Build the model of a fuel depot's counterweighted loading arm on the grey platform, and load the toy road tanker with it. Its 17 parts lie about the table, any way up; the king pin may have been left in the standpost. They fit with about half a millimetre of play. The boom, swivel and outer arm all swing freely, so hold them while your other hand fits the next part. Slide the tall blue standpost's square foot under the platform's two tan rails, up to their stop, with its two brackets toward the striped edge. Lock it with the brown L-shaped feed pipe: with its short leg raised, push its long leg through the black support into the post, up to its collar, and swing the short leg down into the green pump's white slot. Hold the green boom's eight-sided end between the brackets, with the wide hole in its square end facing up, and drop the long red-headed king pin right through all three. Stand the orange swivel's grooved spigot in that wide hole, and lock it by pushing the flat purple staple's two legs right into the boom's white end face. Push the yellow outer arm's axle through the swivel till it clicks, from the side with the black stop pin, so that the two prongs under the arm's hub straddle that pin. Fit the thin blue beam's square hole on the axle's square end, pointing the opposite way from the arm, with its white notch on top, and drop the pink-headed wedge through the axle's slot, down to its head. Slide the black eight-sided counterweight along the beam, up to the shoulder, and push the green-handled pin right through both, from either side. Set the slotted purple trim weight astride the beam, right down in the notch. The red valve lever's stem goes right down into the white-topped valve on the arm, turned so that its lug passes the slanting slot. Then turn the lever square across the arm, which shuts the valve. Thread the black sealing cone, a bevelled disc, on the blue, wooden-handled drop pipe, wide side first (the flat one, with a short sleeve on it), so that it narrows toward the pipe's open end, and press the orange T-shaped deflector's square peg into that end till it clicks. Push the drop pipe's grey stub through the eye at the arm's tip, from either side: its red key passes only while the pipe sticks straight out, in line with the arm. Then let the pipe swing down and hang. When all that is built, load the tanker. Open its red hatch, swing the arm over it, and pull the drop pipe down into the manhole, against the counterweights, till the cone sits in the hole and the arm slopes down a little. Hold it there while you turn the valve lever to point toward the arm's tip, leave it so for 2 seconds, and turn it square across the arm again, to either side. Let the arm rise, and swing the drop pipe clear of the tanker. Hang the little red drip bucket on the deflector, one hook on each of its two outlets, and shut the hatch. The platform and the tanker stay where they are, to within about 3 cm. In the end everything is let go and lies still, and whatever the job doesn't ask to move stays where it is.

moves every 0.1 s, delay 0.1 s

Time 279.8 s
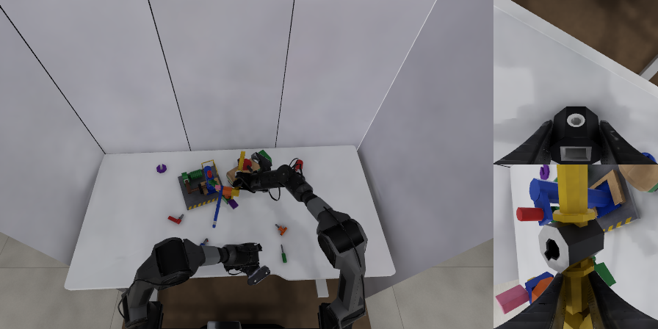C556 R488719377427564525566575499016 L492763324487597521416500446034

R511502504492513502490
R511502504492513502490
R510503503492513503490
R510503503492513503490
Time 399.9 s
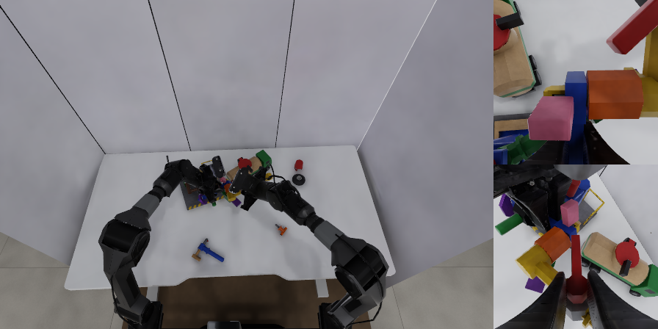C556 R493705370453569554544465583015 L473724376549585517528503404010

R499498498505508504490
R499498498505508503490
R498498498505507503490
R498498498504507503490
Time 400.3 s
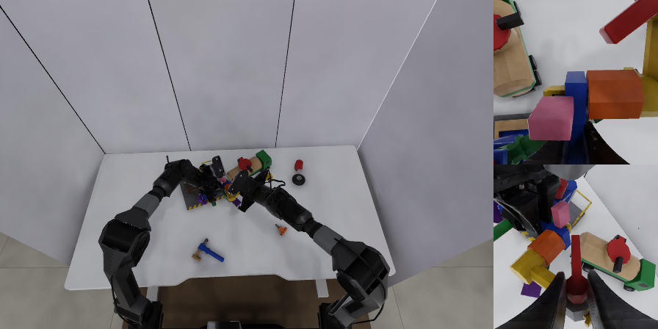C556 R493705370457566562552462576015 L473724376549585517528503404009

R499498498504506503490
R499499497504506503490
R499499497504506502490
R499500497503506502490
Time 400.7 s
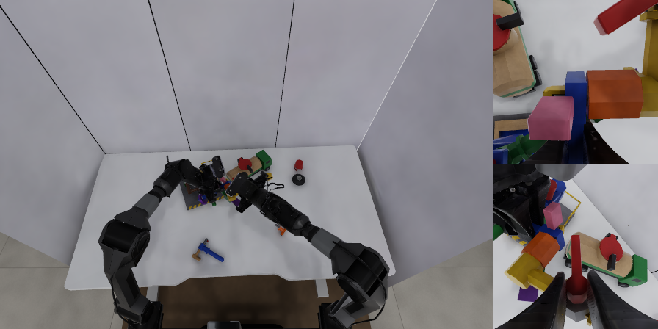C556 R493705370461562568559460570015 L473724377549585517528503404009

R499500497503507502490
R500501498503507502490
R500501498503508502490
R500501498503508501490
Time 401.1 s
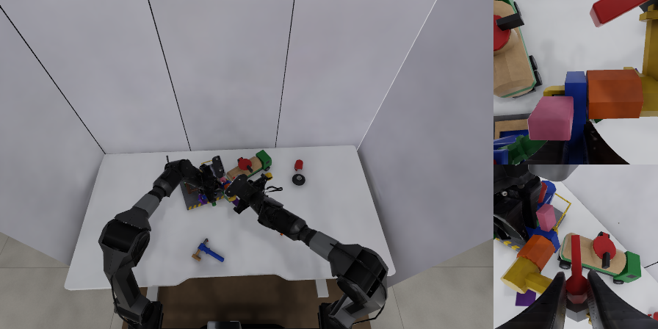C556 R493705370466558574565458563015 L473724377549585518528504404009

R500501498504509502490
R500500498504509502490
R500500498505510502490
R500500498505511502490
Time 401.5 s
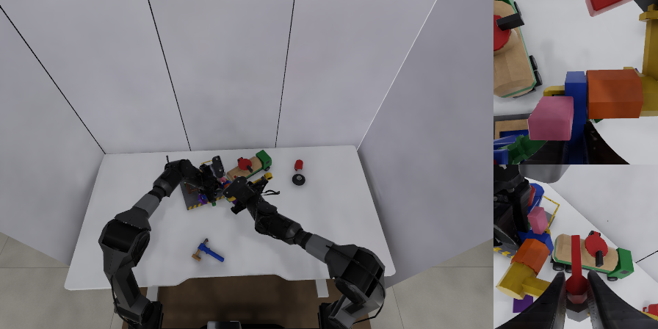C556 R494705370472555579571457556015 L473724377549585518528504404009

R500500498506512503490
R500500498507513503490
R500499498507513504490
R501499498507513504490
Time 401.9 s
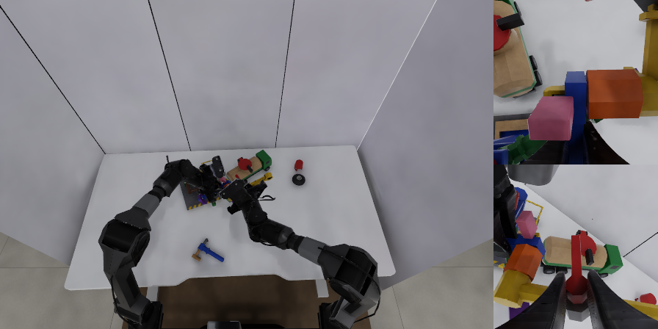C556 R494705370482549585578455543015 L473724377549585518528504404009

R501499498506513504490
R501499498506514504490
R501499498504510503490
R501499498502506502490
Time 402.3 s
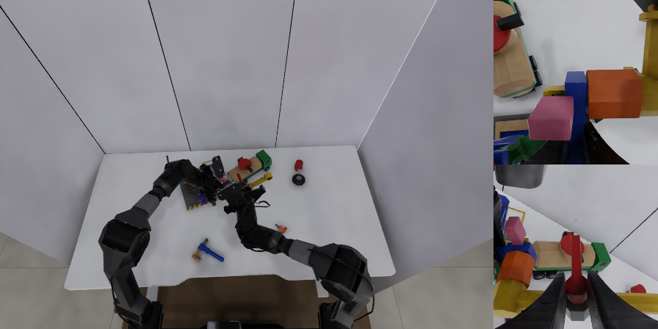C556 R494705370492542590584454529015 L473724377549585518527504404009

R500499498501503502490
R500500498
hold
hold
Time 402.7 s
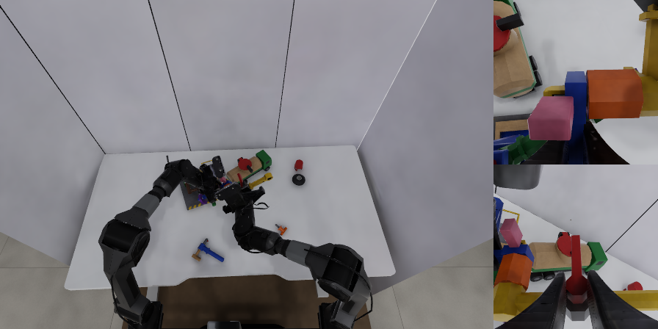C556 R494705370495541591585454525015 L473724377549585518527504404009

hold
hold
R500500499499500500517 L500500499499500500516
R500500499499500500517 L500500500499500500516
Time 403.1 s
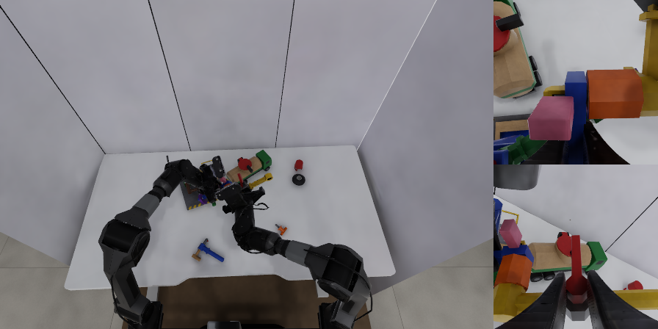C556 R494705370495541591586455524017 L474724377549585518527504404012

R500499499500499500513 L500500500499500500512
R498495499
R497494499 L499503499
R497493499 L499503500
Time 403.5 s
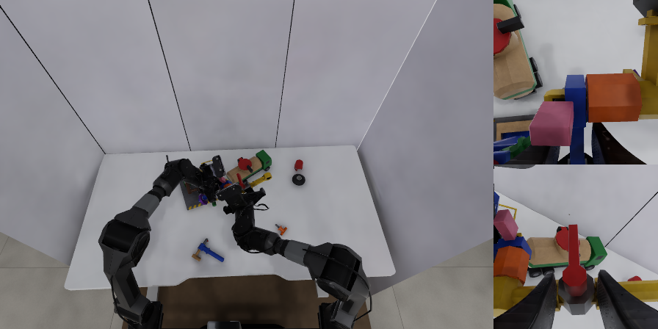C556 R495707370497542591586454524030 L474723377550585517527504404024

R497494499 L499503500
R497494499 L500502500
R497495499 L500502500
R498498499 L500502500
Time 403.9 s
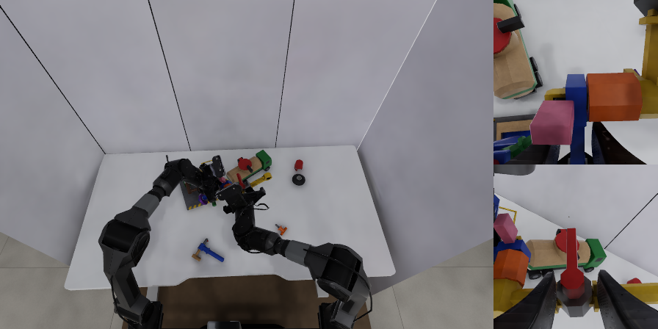C556 R495706370496541591586454524030 L474723377550585517527504404024

hold
hold
hold
hold
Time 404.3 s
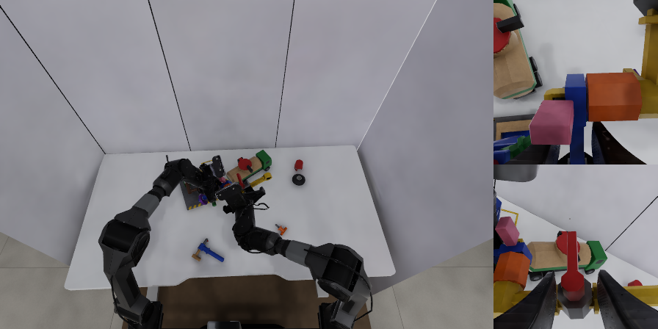C556 R494705370495541591586455525030 L474723377550585517527504404024

hold
hold
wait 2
R498489498 L495492497
R496478496 L490484495
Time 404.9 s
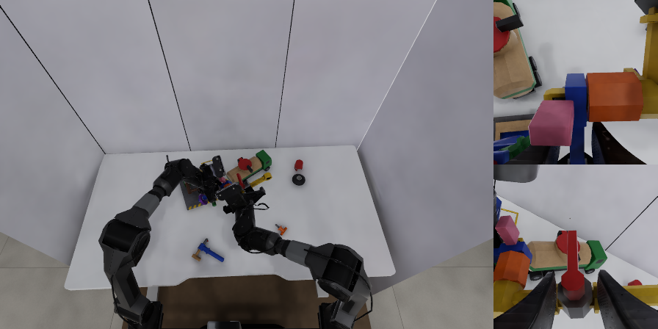C556 R494705370495541591585454525030 L473723376549585517527503404024

R502468503498503502500 L486480490499498502500
R511462511497507504500 L485478486499496503500
R513471511497507503500 L489483488500497502500
R521480519495509504500 L491491487499496502500
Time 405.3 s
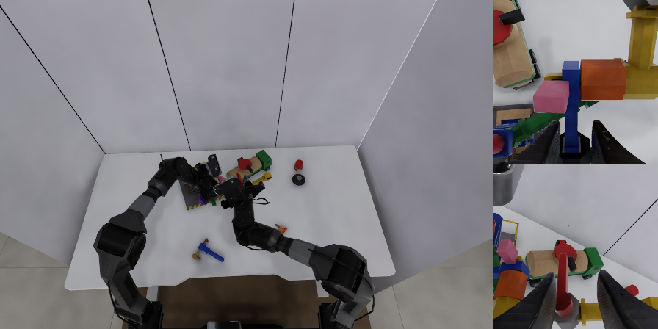C556 R495695371496542591587457524030 L469718374548586517529502404024

R525487526493510506500 L493499485498496503500
R528488530492512507500 L493502484497495503500
R529492532491511507500 L493503484497494504500
R528497532490510507500 L495503484497494504500
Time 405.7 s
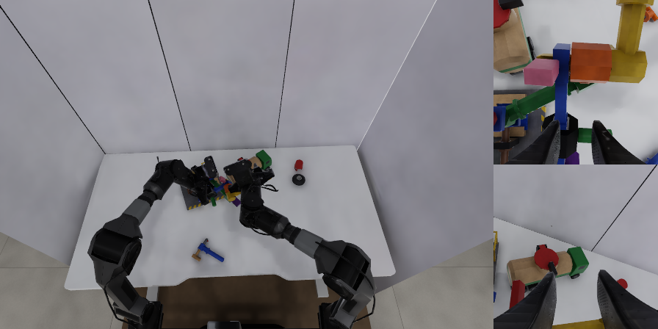C556 R503689380503547588592465516030 L466718370544588516535499406024

R528501531490509506500 L496503484498495503500
R527508531489508506540 L495504482498494504500
R528513531489508506540 L494505480497492504500
R527516529488507505539 L494505481497492504500
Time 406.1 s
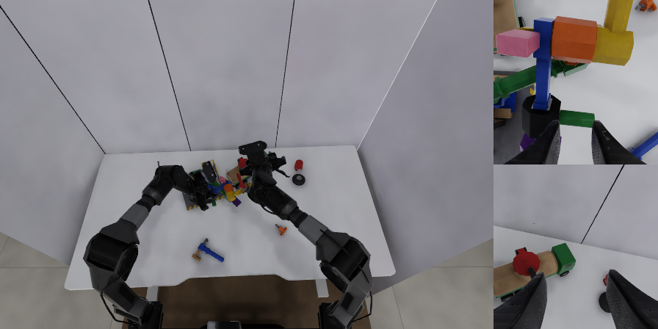C556 R514689390508556582596473510064 L464720364539591514542496409024

R526523527488506504519 L493507481497491504500
R524527525487505504507 L493508480498491505500
R523530523487504504500 L493508480498491505500
R522533521487504504500 L493509480498492504536
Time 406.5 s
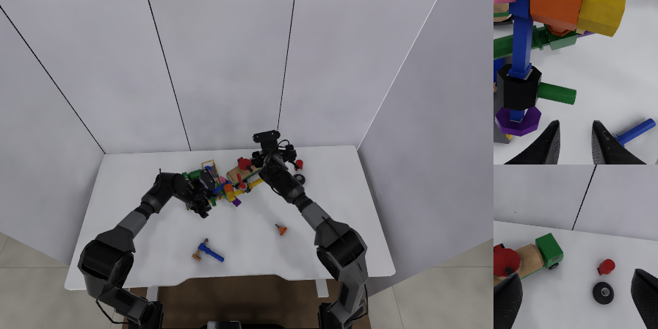C556 R523696398510567574597478506083 L462723357532594513551494414024

R521535519488503503500 L493510481497492504536
R520536517488503503500 L493511481497492504522
R520538515488503503500 L493513481497491505500
R519539514488503504500 L493514480498491505500
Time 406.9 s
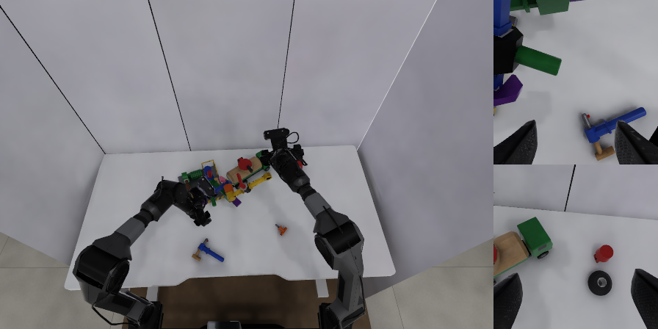C556 R530706403511575566598481505083 L459726351527596510559492419059

R519539513488502504500 L493514481498492504500
R518540511488502504500 L493515481498492504500
R518540509488502504500 L493516481498492504500
R517539508489502504500 L493517481498492504500
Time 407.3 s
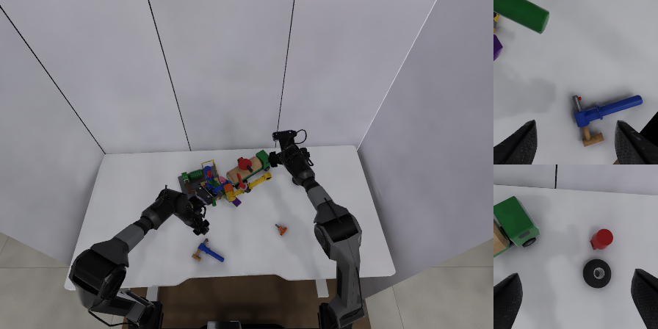C556 R538718406510583555599485505083 L456731344520598507567492426059

R518540506489503505500 L493518481498492504500
R518541505489503505500 L493519481497492504500
R518541504489503505500 L494519481497492504500
R517540503489502506500 L493520481498492504500
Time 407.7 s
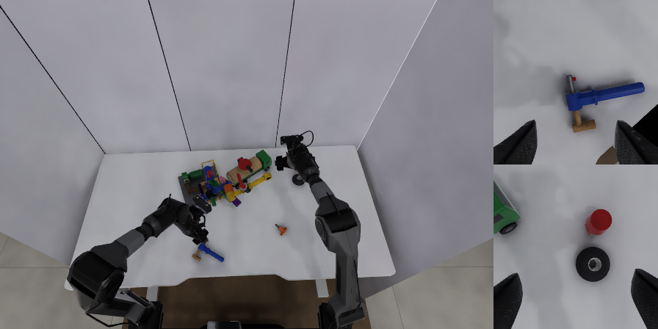C556 R545733407509590543599489503083 L453738336514599503575491435059

R515537502490502506500 L494520482498493504500
R513532501491502506500 L494518485499494504500
R510527501493502505500 L496515488499495503500
R508522500494502504500 L496514490499496503500
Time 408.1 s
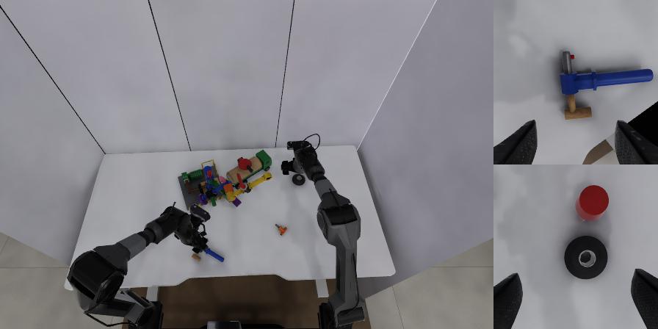C556 R551744407505594534600494501083 L451744331509600500581493442059

R506518500495502504500 L497514490499497502500
R504515500496501504500 L497514491500498502500
R503513500497501503500 L497512492500499502500
R502511500497501503500 L498511494500499502500
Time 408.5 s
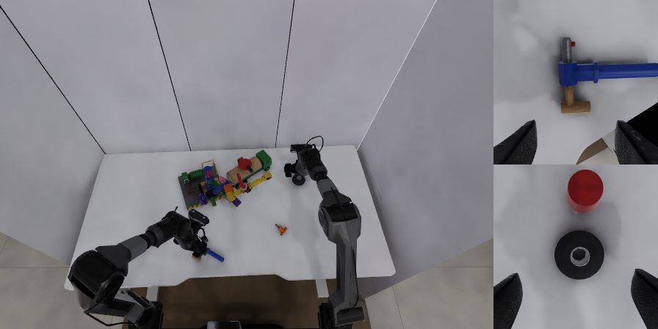C556 R553748406504595530600496500083 L450747328507600499584493446059

R502511500497501503500 L498510494500499502500
R502512500497501503500 L498510494499499502500
R503512500497501503500 L497510494
R501509501498501503500 L498508495
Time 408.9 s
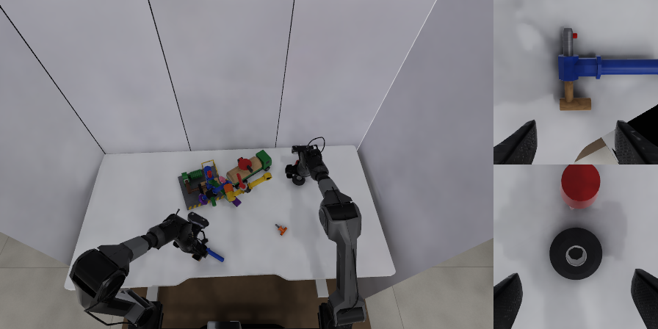C556 R554750406502596528600498500083 L449749327506600498585494448059

R500506501 L499506497
R499504501 L500504498
R498503501 L500503499
R498503501 L500503499
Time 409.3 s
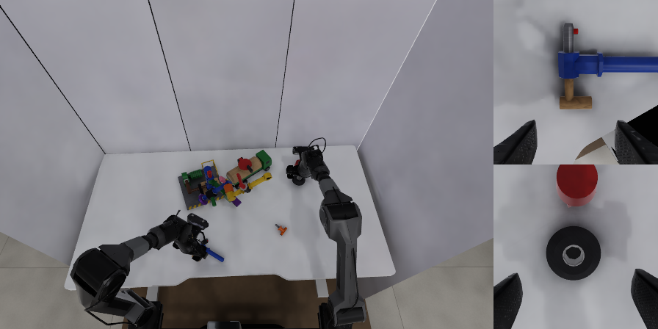C556 R555752405502596527600498500083 L449750326505600497586494449059

R498503501 L500503498
R499503501 L499503499
R500502502 L499502499
R500500502
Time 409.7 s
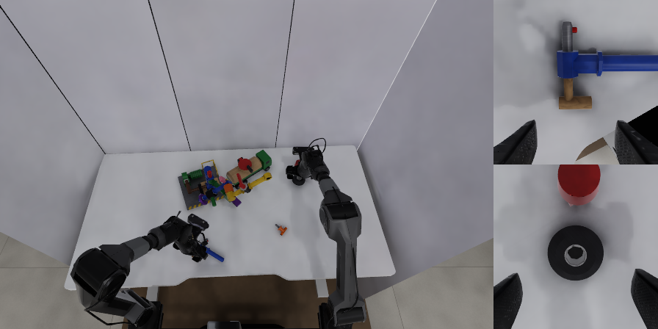C556 R554753405500596526600500499083 L449751326505600498585495448059

hold
hold
hold
hold
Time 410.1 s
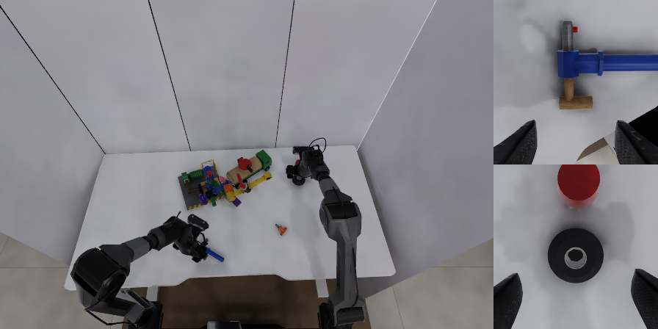C556 R554752406500596527600500499083 L449751326505600498585495448059

R500510502499500499489 L501510500500499500489
R500518505499500499489 L502519501500499500489
R500517504499500499494 L502517501500499500493
R499517505 L502516501
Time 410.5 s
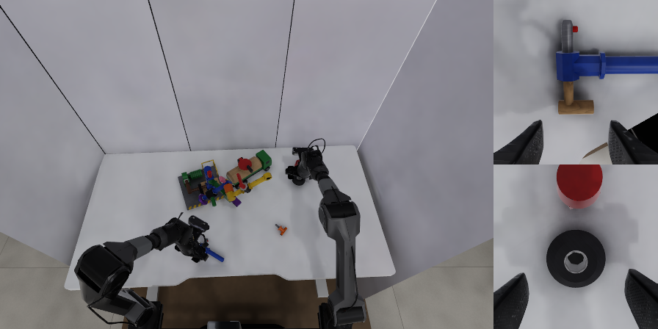C556 R554756406500597525600500499073 L449755326505600498585495448049

R499514507 L502515501
R499513508 L502516501
R500509506 L501511501
R500507506 L501509501
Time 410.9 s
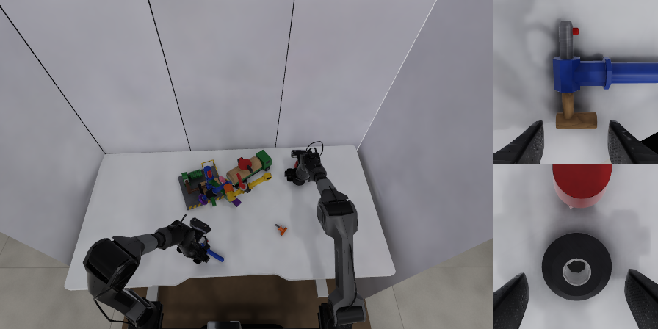C556 R554761407500597524600500499073 L449760326504600498585495448048

R500506506 L501508500
R500507506 L501509500
R500506505 L501507500
R501506505 L501507499
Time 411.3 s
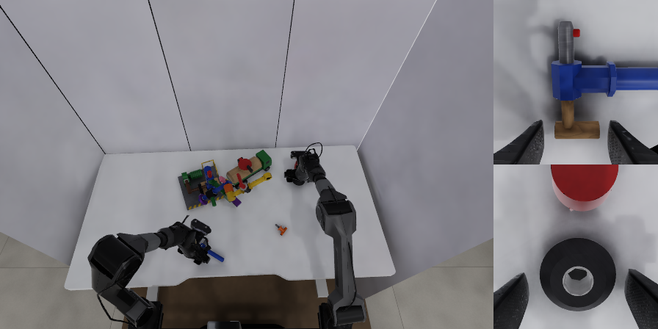C556 R554764408500597524600500499073 L449762326504600498585495448048

R501506506 L501507499
R501505506 L501507499
R501502505 L501504500
R501500504
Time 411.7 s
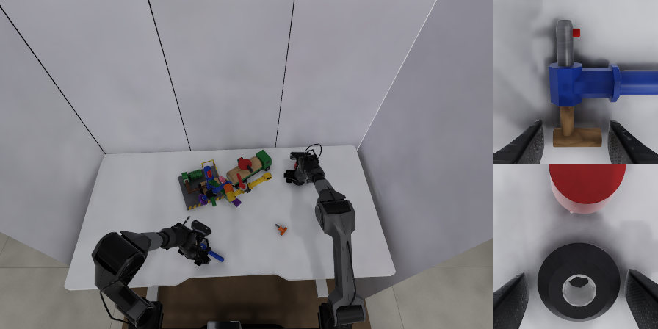C556 R554766408500597524600500499073 L449765326504600498585495448048

R501499503
R501499503
R501499503
R501499502
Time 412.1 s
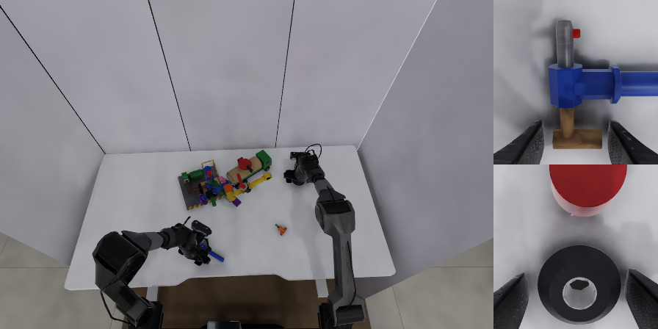C556 R554766409500597525600500499073 L449765326504600498585495448048

hold
hold
hold
hold
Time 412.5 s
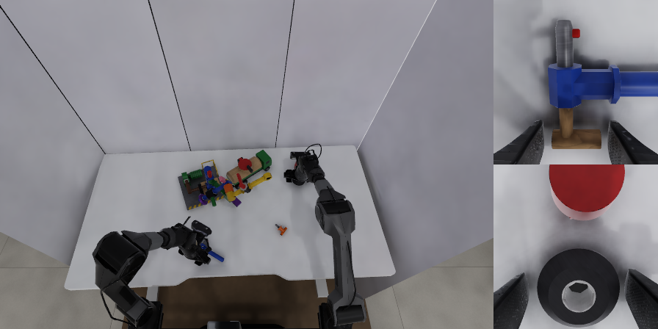C556 R554766409501597526600500499073 L449765326505600498585495448048

hold
R500500500500500500481 L500500500501500500481
R500500500500500500481 L500500500501500500481
R500500500500500500490 L500500500500500500491
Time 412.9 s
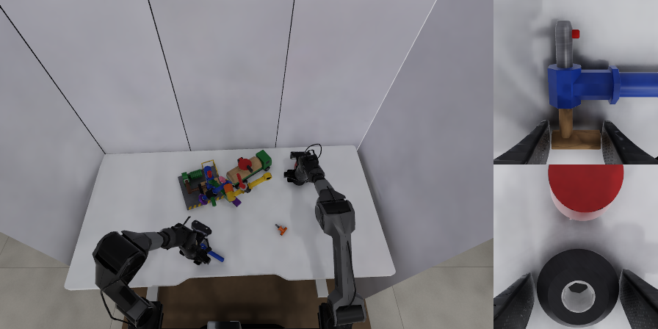C556 R554766409501597526600499499057 L450765326505600498585495448034

hold
hold
hold
R500500500500500500460 L499500499500500500466
hold
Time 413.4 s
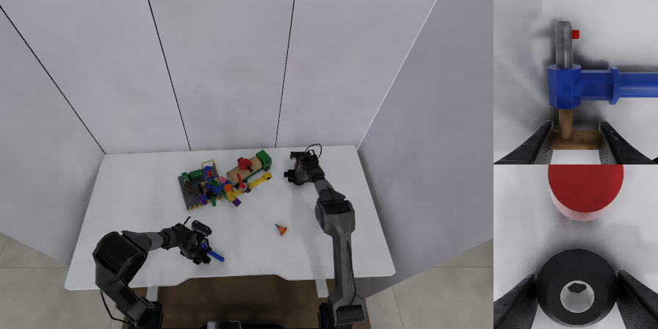C556 R554766409501597526600499499056 L450765326505600498585495448034

R500500500500500500460
R500500499500500500460
R500500500500500500460
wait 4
R498491495499501501490 L503491501500499499490
R495482490497502503490 L506482502499497498490
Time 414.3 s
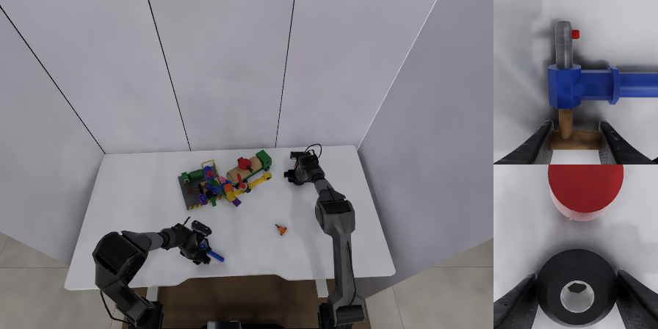C556 R554766409501597526600500499056 L450765326505600499585495448034

R490470482496503506490 L515469505499494495490
R486462476496503510490 L523459509498491492490
R479460465495505515490 L535455513498488488490
R474460458494507519490 L543455514497485485490
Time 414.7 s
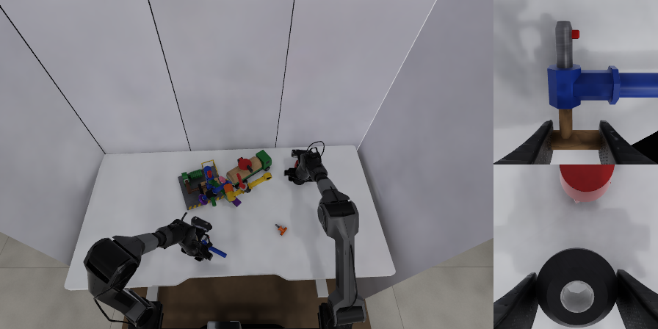C556 R552757405496597524600505496056 L454757327510599497588490454034

R472462453494508521490 L548457514496484483490
R471463452493508522490 L549458514495483482490
R471464452494507522490 L550457514495483482490
R471464452494507522490 L550457514496483482490
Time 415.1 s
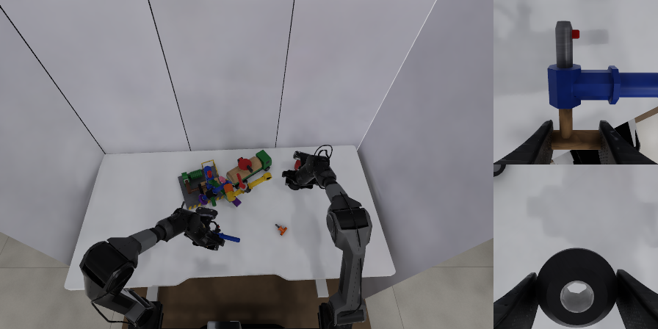C556 R542743389475595520594529484056 L469743332529595496592471473034

R471463452494507523490 L549457514496483483490
R470463452494507523490 L548458514495483483490
R472465457494506521490 L540464511495486485490
R474468460495505519490 L534471509496489488490
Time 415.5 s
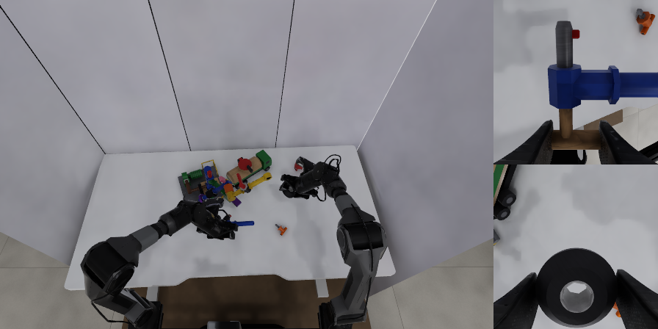C556 R535733376458588520585546474056 L482732335544590499589456490034

R478473466495504516490 L527477506497492491490
R478473466495504516490 L518485504498495494490
R477473466495504517490 L511490503499498496490
R477473466496504516490 L507494503
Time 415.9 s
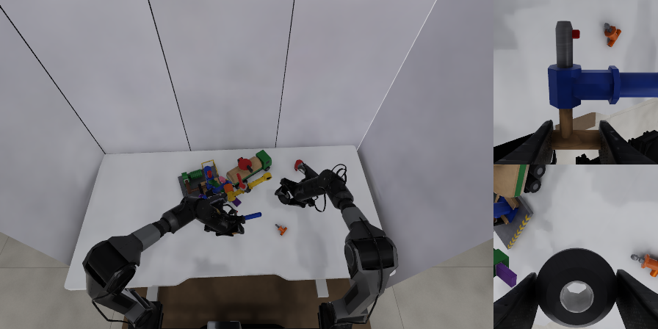C556 R528725366445581520574559467056 L489727336551586500586449500034

R476474467496504516490 L506494503
R477476469496504515490 L505494503
R478478472496503514490 L505494503
R482482478497503512490 L504495502
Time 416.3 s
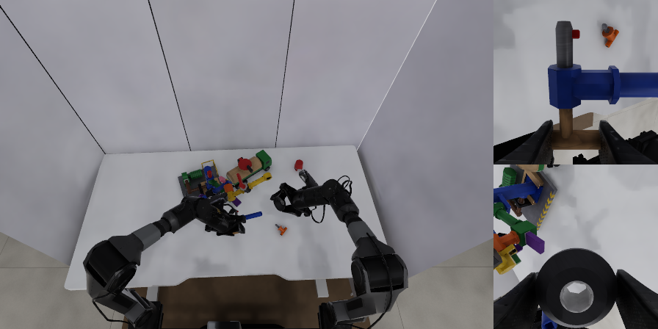C556 R523717357435573522562568461056 L489727336552585500585448501034

R483486482497502510490 L502497501
R484489485498501508490
R485491487498501507490
R487492489498501506490
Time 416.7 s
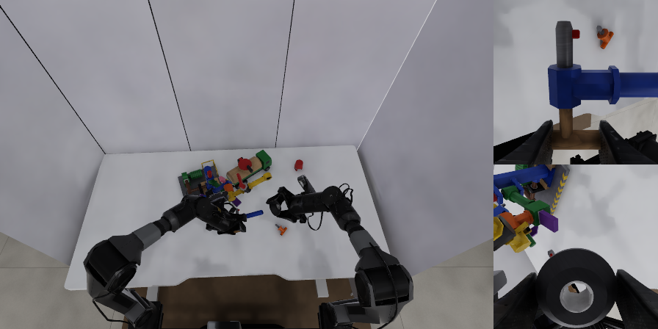C556 R518714351429567522555572457056 L490726337553585500585447500034

R488493491499501506490
R489493492499501505490
R489493492499501505490
R490493492499501505490
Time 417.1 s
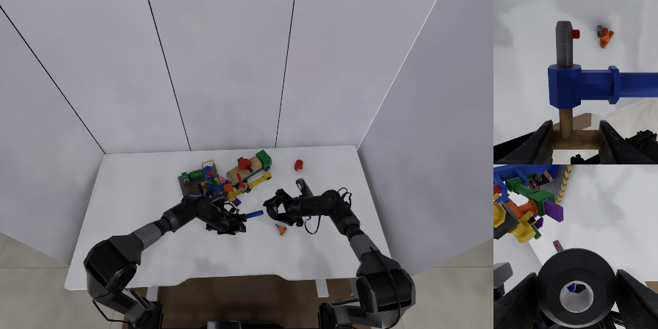C556 R515713349427565522551573456056 L490726337553585500585447500034

R492494494500500504490
R494495496500500503490
R495496497
R495496497
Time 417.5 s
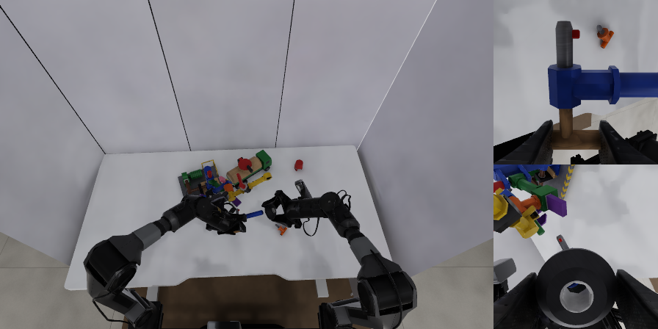C556 R514712348426563523550574455056 L490726337553585500585447500034

R496496497
R496496498
R497497498
R497498498
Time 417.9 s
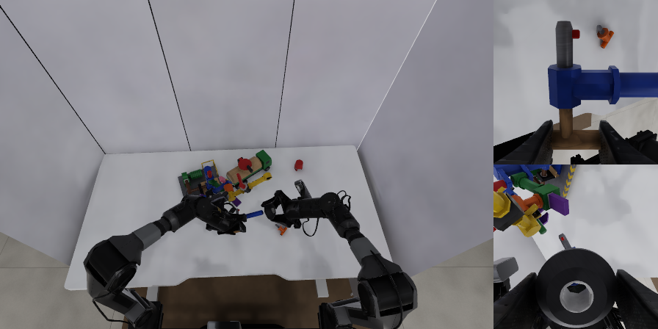C556 R514711347425563523549575455056 L490726337553585500585447500034

R498499499
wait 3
R498502501
R496504501499499500490
R496504501
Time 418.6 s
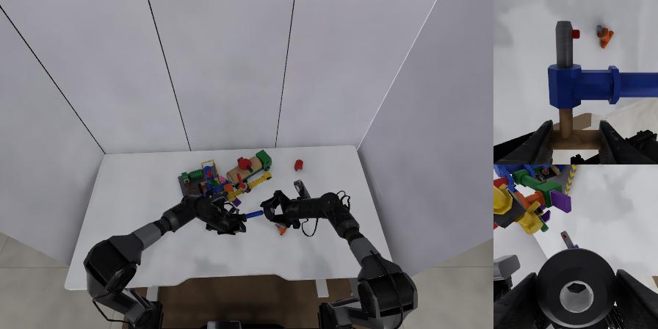C556 R512711347425562522548575455056 L490726337553585500585447500034

R495506501
R494507502
R494507502
R494508502
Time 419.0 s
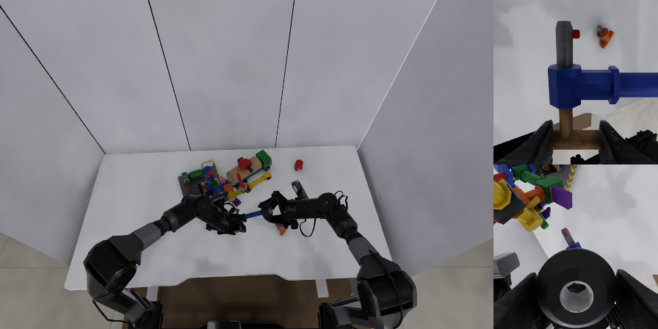C556 R511711347424562522548575455056 L490726337553585500585447500034

R494509502
R493510502
R494509501
R500500500500500500490
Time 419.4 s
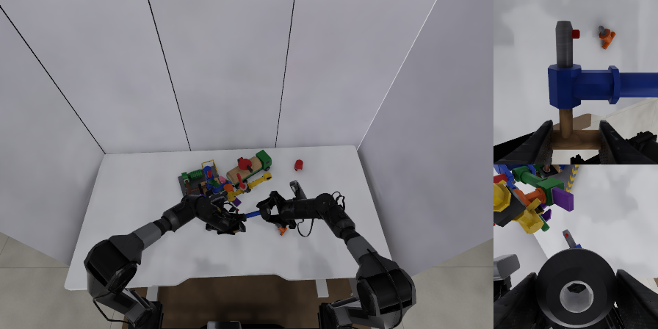C556 R510712347425562523548576456056 L490726337553585500585447501034

R500500500 L502499498
L502499498
L502499498
R502500501 L502499498
R503499501499498500490 L502499498
R504501502
R504502503
